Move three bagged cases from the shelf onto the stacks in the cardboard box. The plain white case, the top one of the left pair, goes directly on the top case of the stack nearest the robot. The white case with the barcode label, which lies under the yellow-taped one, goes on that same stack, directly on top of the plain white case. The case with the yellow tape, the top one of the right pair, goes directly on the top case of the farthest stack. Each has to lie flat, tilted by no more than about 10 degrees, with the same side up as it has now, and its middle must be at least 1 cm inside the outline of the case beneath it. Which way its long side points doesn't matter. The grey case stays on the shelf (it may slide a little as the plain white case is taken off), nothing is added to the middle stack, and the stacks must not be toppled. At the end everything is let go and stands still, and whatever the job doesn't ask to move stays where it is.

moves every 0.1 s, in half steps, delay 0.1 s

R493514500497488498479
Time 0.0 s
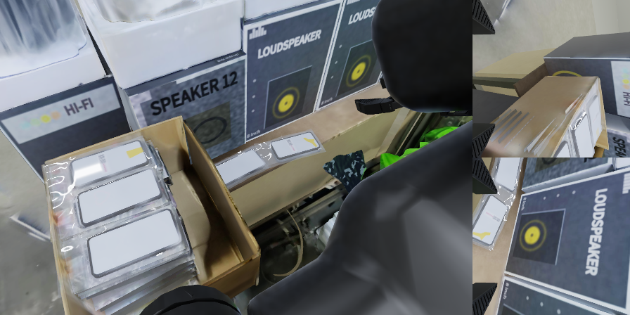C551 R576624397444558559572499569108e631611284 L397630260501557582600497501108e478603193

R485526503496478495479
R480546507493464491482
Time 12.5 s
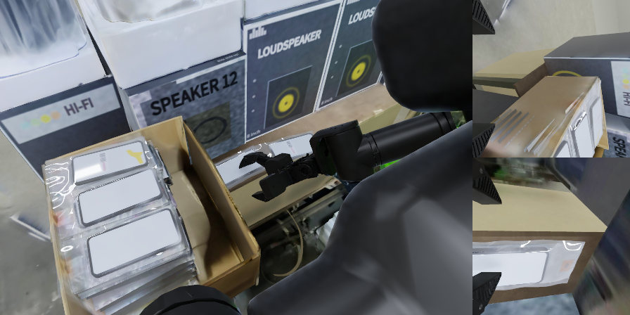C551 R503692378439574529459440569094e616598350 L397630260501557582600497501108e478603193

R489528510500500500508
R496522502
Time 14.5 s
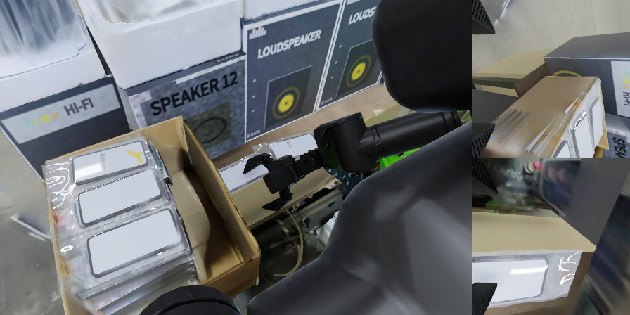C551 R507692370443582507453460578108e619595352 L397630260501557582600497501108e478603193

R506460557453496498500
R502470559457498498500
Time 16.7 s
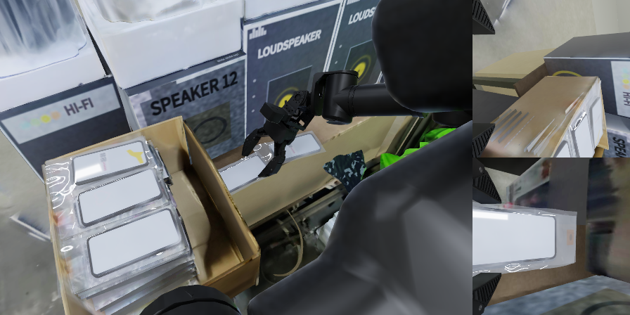C551 R507686385444576468450500587090e602593357 L397630260501557582600497501108e478603193

R501504498
R501504498
R501504498
R501504498
R502504497
R500502496
hold
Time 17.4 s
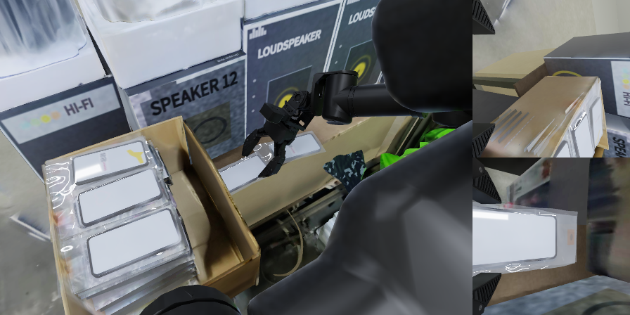C551 R507686385444576468450500587090e602593356 L397630260501557582600497501108e478603193

hold
R503504499
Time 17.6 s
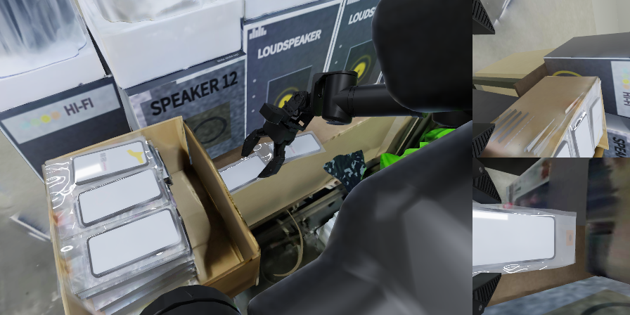C551 R507686385444576468450500587090e602593356 L397630260501557582600497501108e478603193

R503504499
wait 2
R502504501500500500460
R502504501500500500460
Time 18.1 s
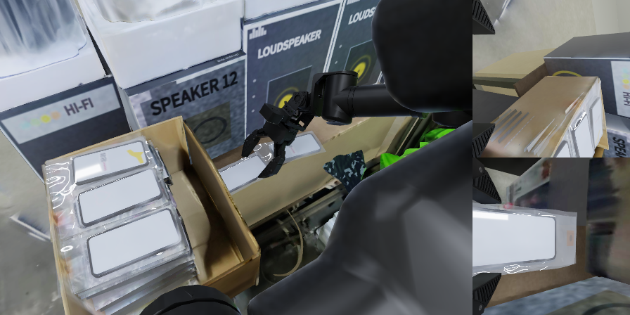C551 R507687385444576468450500587087e602593356 L397630260501557582600497501108e478603193

R501502498500500500460
R499502497500500500460
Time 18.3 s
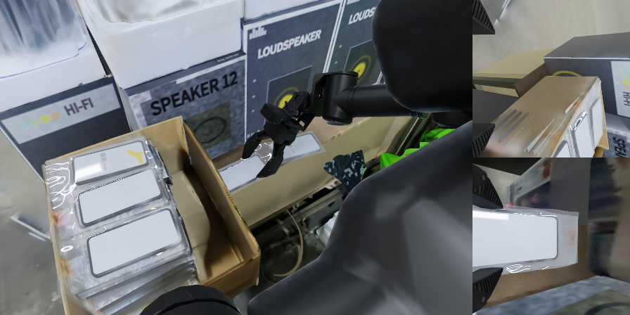C551 R507687385444576468450500587078e602593356 L397630260501557582600497501108e478603193

R499502497500500500460
R499500497498500499460
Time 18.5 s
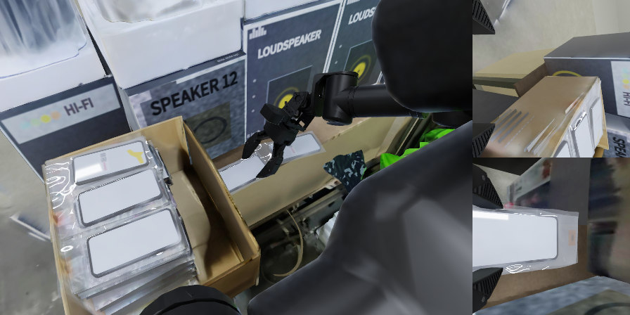C551 R507687385444576468450500587078e602593356 L397630260501557582600497501108e478603193

R503488495
R504478493
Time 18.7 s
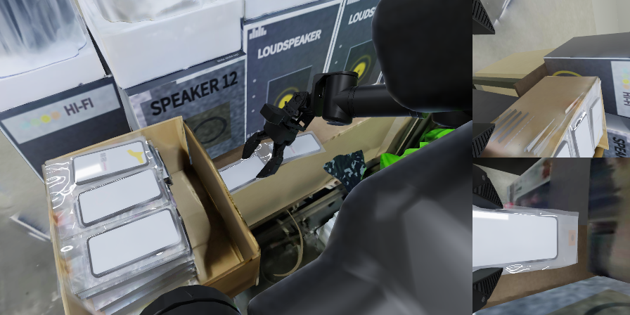C551 R507687385444577468450500587079e602593356 L397630260501557582600497501108e478603193

R506448490
R505426487
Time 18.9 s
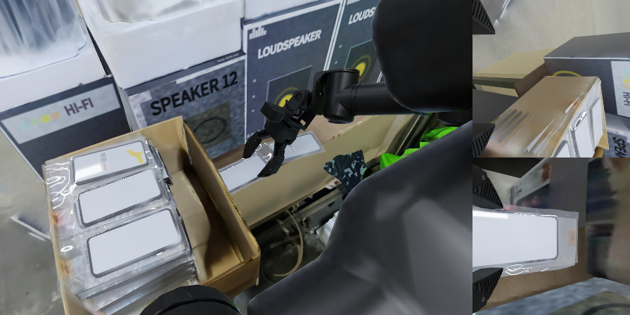C551 R508684384445577468450501587079e605591357 L397630260501557582600497501108e478603193

R506392485
R506370485
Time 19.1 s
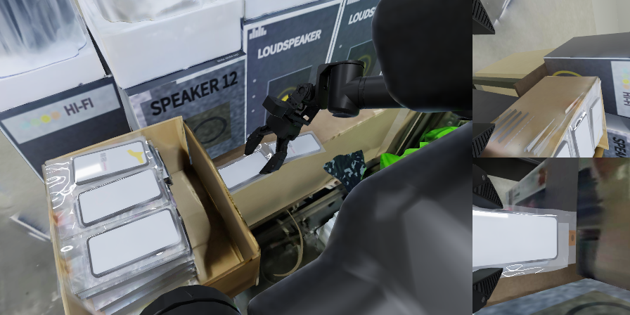C551 R510677382445577467451502587079e612588359 L397630260501557582600497501108e478603193

R506358485
R505358484502502504490e557458506
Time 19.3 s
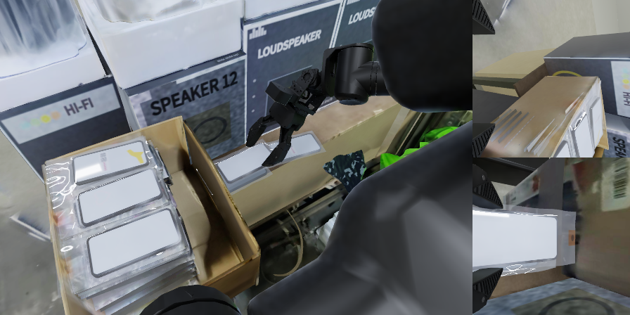C551 R511661380445577467451502587079e620582361 L397630260501557582600497501108e478603193

R503360483e546464504
R499360478
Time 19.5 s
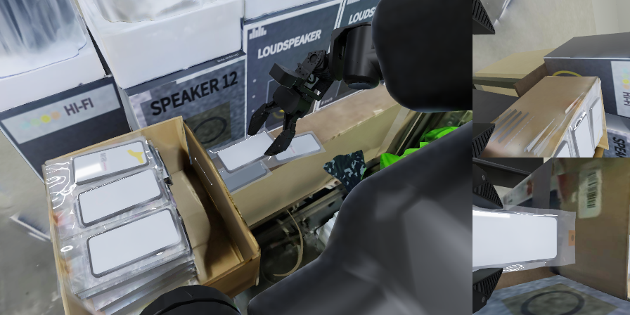C551 R511651379444577468452501588079e624579361 L397630260501557582600497501108e478603193

R496360479
R491358481503500502490
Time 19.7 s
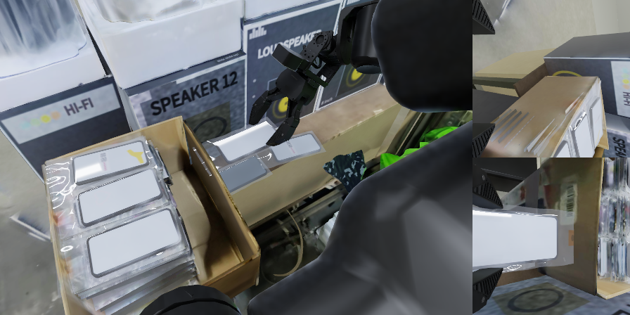C551 R512638377444577468452502588079e627575362 L397630260501557582600497501108e478603193

R482360475
R476362470503502502490e478478517
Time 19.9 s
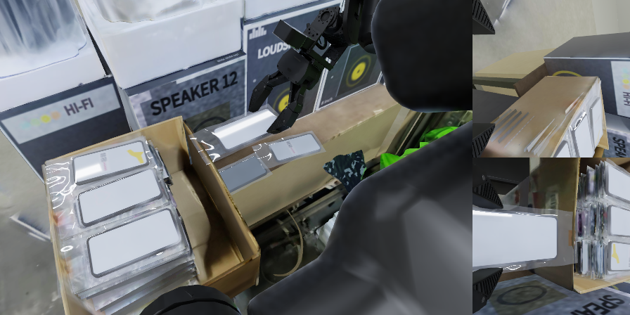C551 R511625374444577469453502588079e628571364 L397630260501557582600497501108e478603193

R464384467e461490519
R453404461
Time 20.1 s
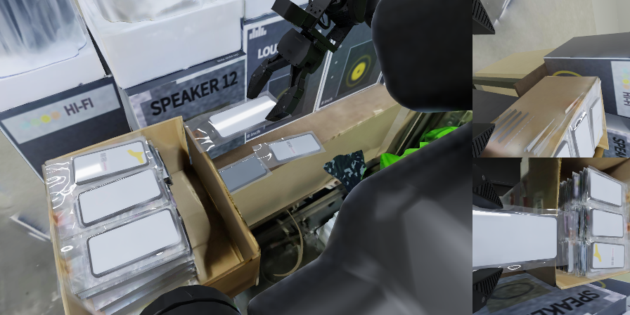C551 R508610371444577470454501589079e624568366 L397630260501557582600497501108e478603193

R453440465
R454462471
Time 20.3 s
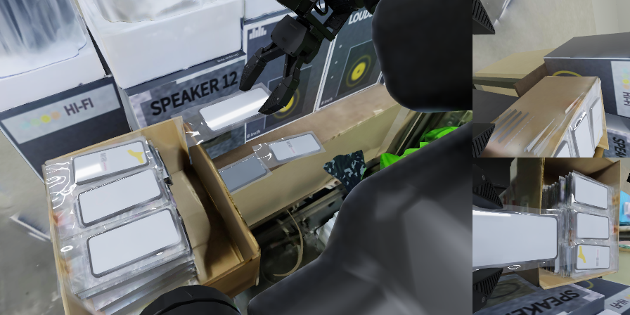C551 R504604368444577471454500589079e619568368 L397630260501557582600497501108e478603193

R472484481
R489492491
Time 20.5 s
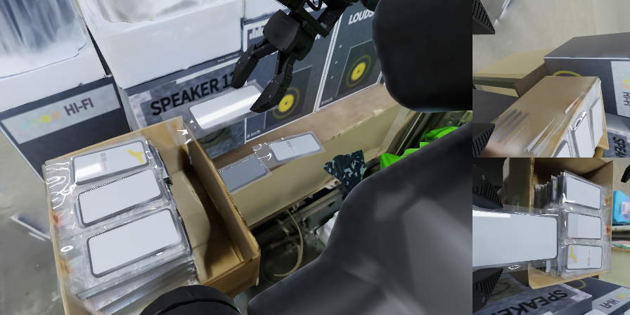C551 R501602366443577470454500589079e617568368 L397630260501557582600497501108e478603193

hold
hold
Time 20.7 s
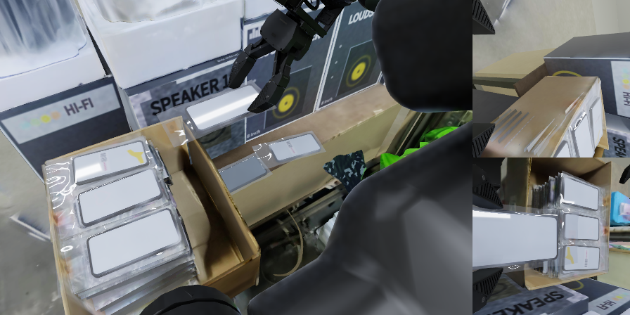C551 R500602365443577470453500588079e616568369 L397630260501557582600497501108e478603193

R486498480499502502507
R473496459
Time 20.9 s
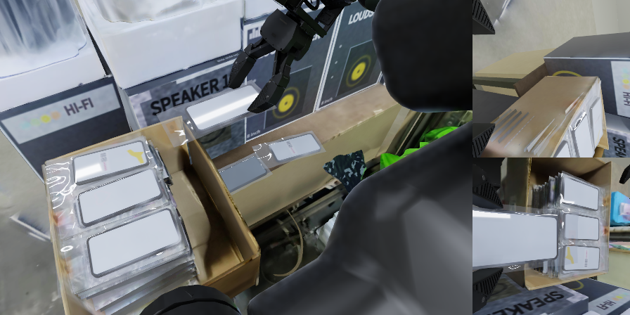C551 R500602365443577471455500589079e614569369 L397630260501557582600497501108e478603193

R454496424497500501500
R443494411499500502500
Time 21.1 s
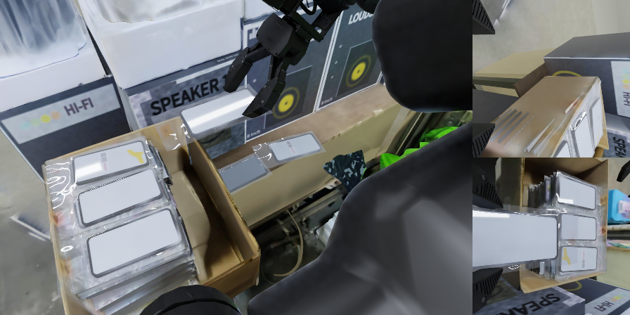C551 R496602359443577472456500590079e609571368 L397630260501557582600497501108e478603193

R434496394498500503500
R434498392
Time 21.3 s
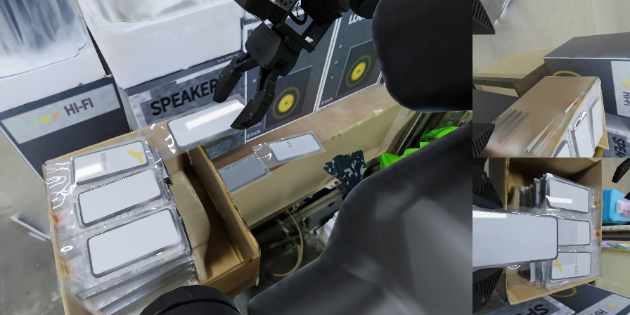C551 R491602353442577472457500590079e602574368 L397630260501557582600497501108e478603193

R432502386496498502500
R431504388497500505500
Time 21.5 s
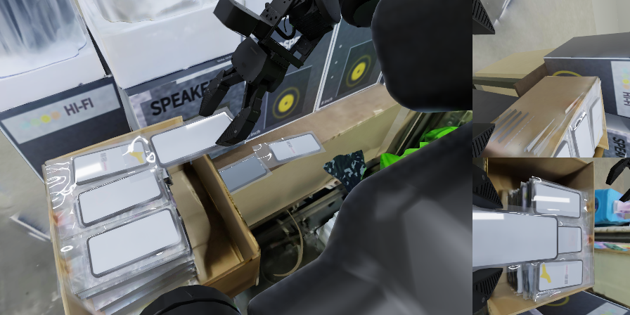C551 R484603342441576473457500590079e592579365 L397630260501557582600497501108e478603193

R433514393
R437522398e419510469
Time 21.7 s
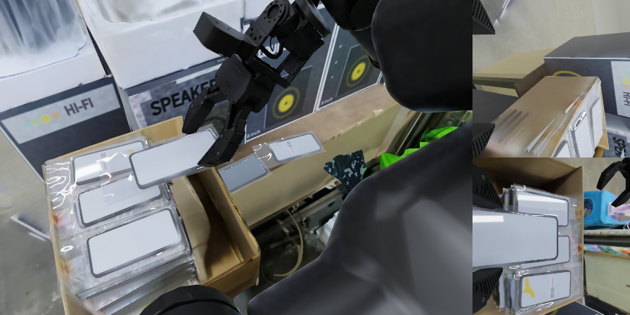C551 R477604332440575473458499591079e583581362 L397630260501557582600497501108e478603193

R439536399e427518459
R439546402
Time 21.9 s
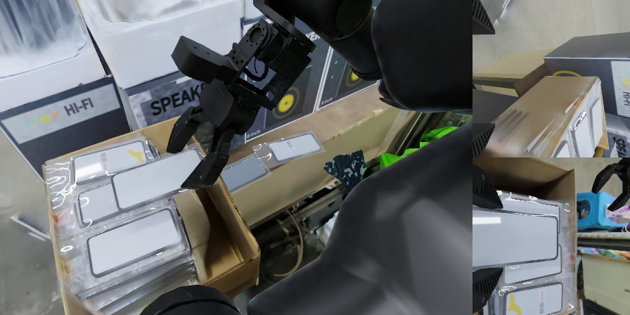C551 R471606322439575473458499591079e575583359 L397630260501557582600497501108e478603193

R450560415
R459566432
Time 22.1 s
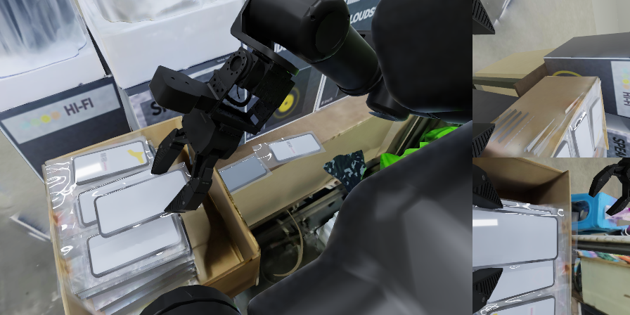C551 R465611313439575473458499591079e569586354 L397630260501557582600497501108e478603193

R473564459e498500499
R485556470e506490510
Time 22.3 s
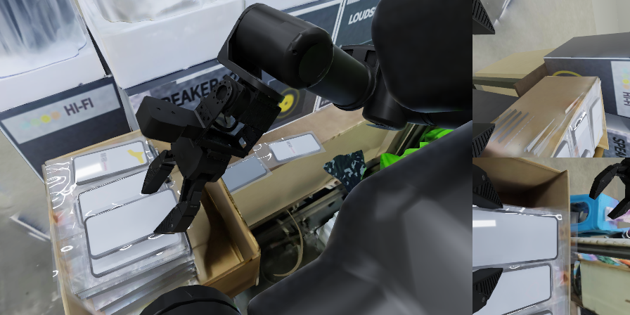C551 R461617307439574472458500591079e568587352 L397630260501557582600497501108e478603193

R494540494
R497526498
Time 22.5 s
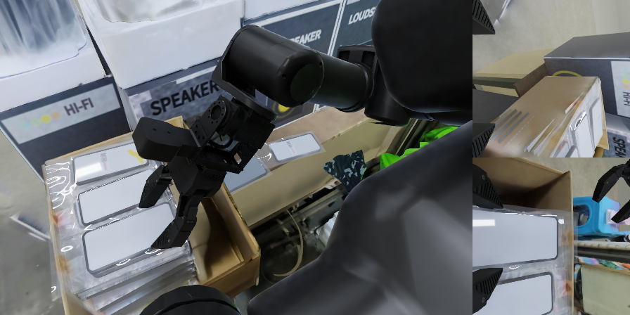C551 R460622305440575472457500591079e568587353 L397630260501557582600497501108e478603193

R497510498e503486511
R498504499e502486513
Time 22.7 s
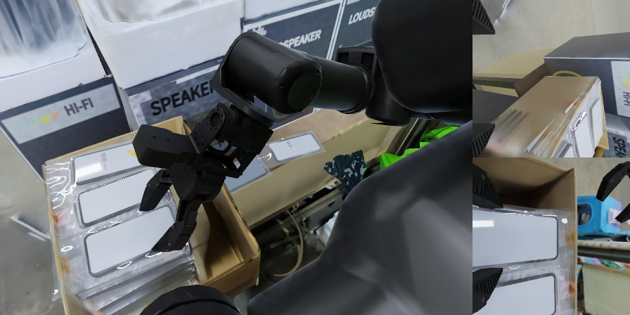C551 R459625304440575471457500590079e568586353 L397630260501557582600497501108e478603193

R499500506
hold
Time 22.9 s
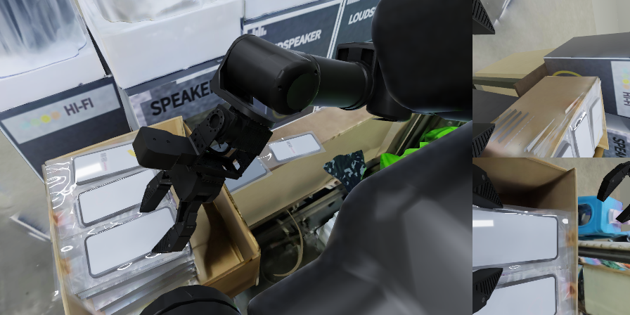C551 R459625305440575472457500590079e568585354 L397630260501557582600497501108e478603193

hold
hold
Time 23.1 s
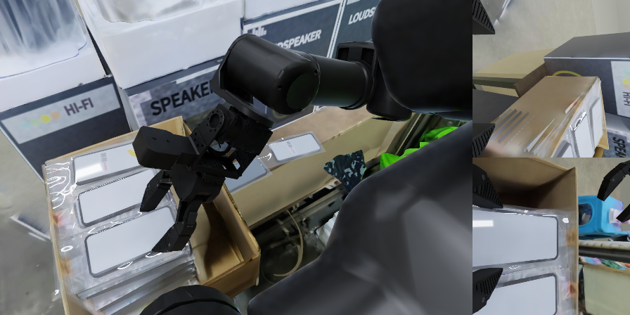C551 R459625305440575472458500591079e569585354 L397630260501557582600497501108e478603193

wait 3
R500500500498502499514
R500500500498502499512
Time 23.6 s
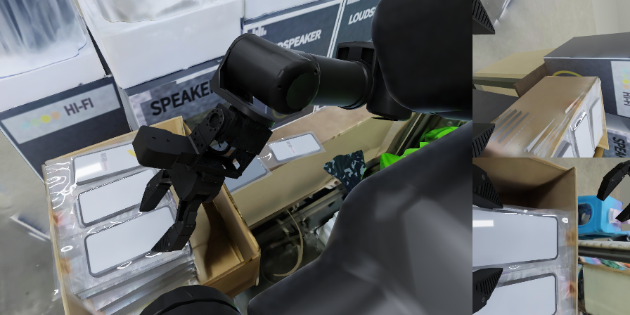C551 R459625305440575472458500591081e569585354 L397630260501557582600497501108e478603193

R503488502500500500510
R506478501e501470522
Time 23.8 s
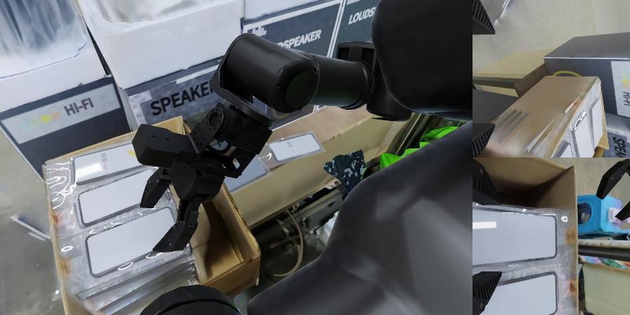C551 R459624305440575472458501591089e569585354 L397630260501557582600497501108e478603193

R519456516e512456535
R532446537
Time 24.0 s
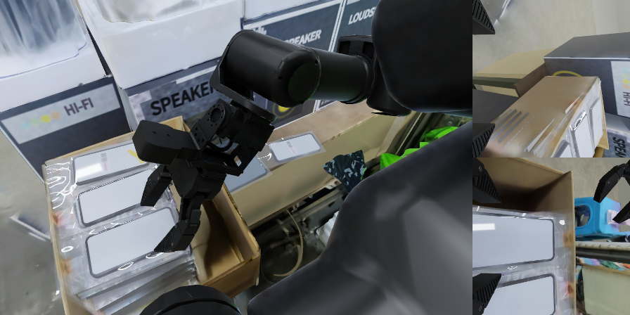C551 R460621305440575471458502591091e569582356 L397630260501557582600497501108e478603193

R553438564
R571438581
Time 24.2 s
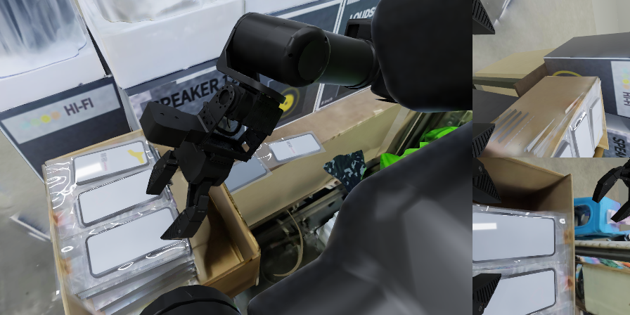C551 R465616309441575471457501591091e572578360 L397630260501557582600497501108e478603193

R582448597e603448554
R588460598e616448547
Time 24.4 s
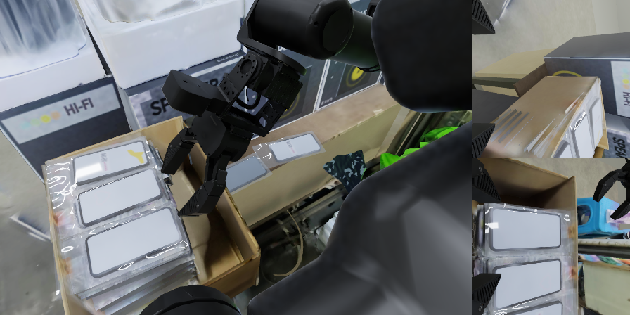C551 R474609319441575470457502590091e584573366 L397630260501557582600497501108e478603193

R591472602504504500500
R590480604
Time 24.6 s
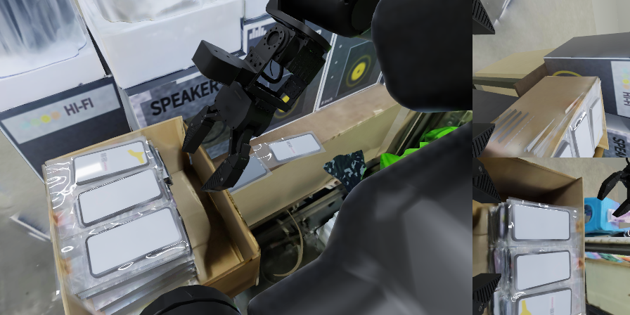C551 R481607327441575471457502590091e592569369 L397630260501557582600497501108e478603193

R592488600
R595494602
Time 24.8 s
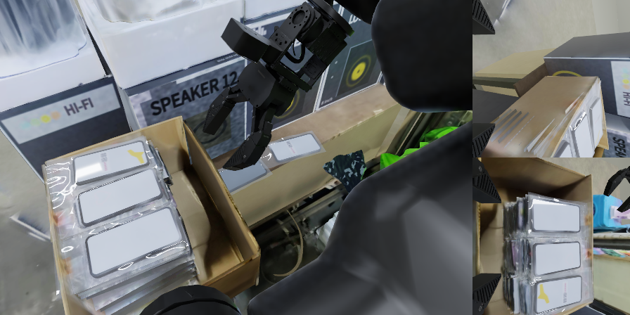C551 R490605336440575472458501591091e605566371 L397630260501557582600497501108e478603193

R596504601501504498500
R596512601502504497500
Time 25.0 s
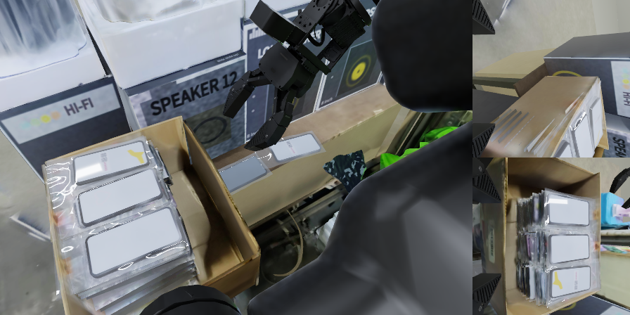C551 R500604346440575472458500591091e618562369 L397630260501557582600497501108e478603193

R598522597
R598528594502504497500e595486456
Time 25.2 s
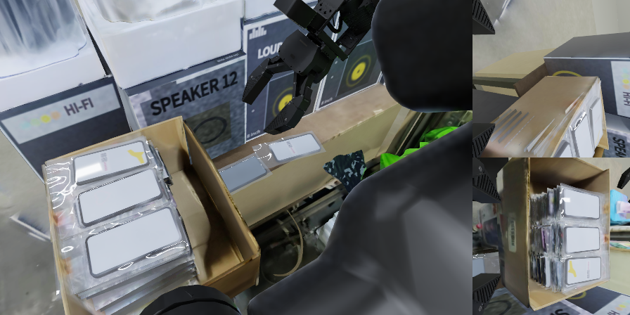C551 R509605356440575473458500591091e630559366 L397630260501557582600497501108e478603193

R598540597500508496500e580492454
R593544594499506497500
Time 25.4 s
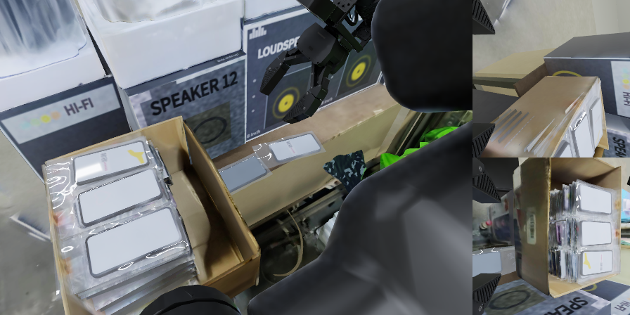C551 R518608366440576474459499591091e639557362 L397630260501557582600497501108e478603193

R593556594500506496500
R591562590500506496500
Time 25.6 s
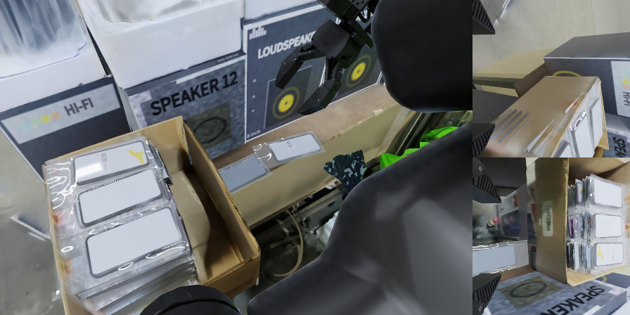C551 R527611375440576475460499592091e645556358 L397630260501557582600497501108e478603193

R588574584499506495500
R584584582499506495500
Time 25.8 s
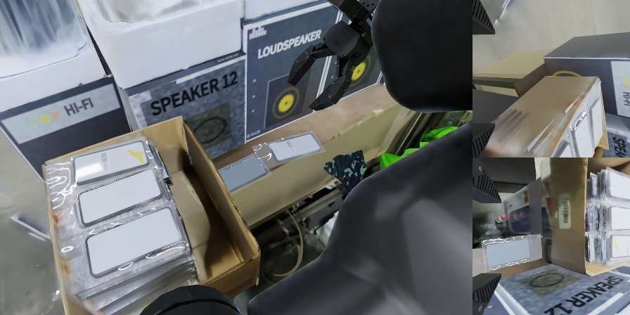C551 R538619386441577476462499592091e649555355 L397630260501557582600497501108e478603193

R575598574499506495500
R566606569499506495500
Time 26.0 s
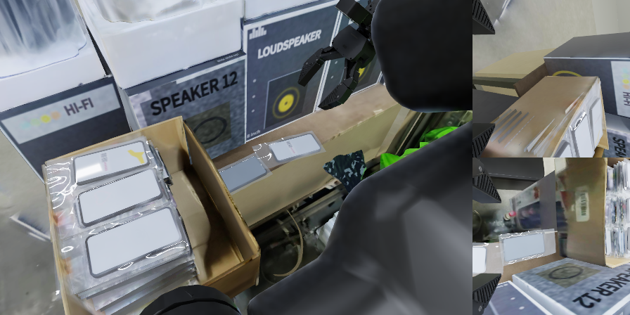C551 R543625392441578477463499593091e650556354 L397630260501557582600497501108e478603193

R551618555499506495500
R542626548500506496500
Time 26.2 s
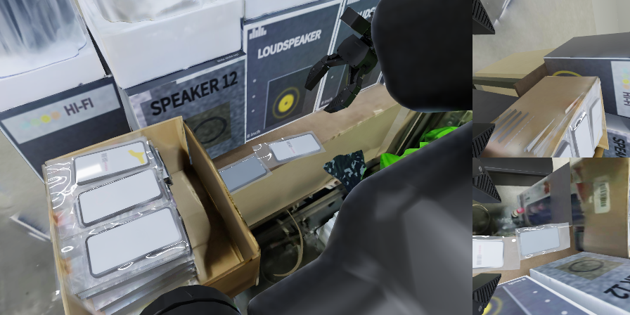C551 R549635400442579478465499594091e649559354 L397630260501557582600497501108e478603193

R528634535500504496500e463574504
R518638529499504495500e452584502
